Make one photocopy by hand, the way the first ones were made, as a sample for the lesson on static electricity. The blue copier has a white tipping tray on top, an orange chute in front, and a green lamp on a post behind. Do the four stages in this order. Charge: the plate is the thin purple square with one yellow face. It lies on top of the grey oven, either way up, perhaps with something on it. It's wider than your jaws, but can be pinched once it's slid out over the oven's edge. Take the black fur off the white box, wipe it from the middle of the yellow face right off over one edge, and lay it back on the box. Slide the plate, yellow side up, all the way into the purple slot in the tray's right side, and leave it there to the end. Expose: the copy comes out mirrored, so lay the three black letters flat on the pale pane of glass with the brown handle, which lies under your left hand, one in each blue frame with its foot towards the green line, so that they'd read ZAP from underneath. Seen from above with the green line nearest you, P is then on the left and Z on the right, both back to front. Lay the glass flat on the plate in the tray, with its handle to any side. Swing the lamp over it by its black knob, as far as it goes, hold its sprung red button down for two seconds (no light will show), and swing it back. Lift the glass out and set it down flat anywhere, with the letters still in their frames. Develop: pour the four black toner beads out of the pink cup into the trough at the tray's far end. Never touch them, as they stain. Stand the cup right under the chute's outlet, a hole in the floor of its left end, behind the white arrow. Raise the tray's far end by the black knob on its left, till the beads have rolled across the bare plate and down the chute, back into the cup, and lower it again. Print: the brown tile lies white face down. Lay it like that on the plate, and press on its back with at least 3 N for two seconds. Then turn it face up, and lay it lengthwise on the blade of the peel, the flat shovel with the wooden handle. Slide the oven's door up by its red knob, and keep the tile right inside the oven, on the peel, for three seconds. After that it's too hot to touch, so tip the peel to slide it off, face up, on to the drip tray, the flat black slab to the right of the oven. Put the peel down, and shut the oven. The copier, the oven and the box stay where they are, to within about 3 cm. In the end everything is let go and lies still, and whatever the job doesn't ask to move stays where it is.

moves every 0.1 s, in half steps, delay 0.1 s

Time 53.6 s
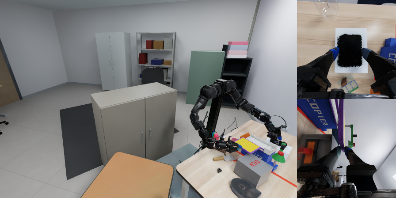C523 R664671442598501479500400498008e592639491 L761687474538576448420500440064e717635548

L496498495
L498500496
L498500496
L498500496
L498504496
L496510495
L497514493
L496516495502502497500
L498514496
L497514498
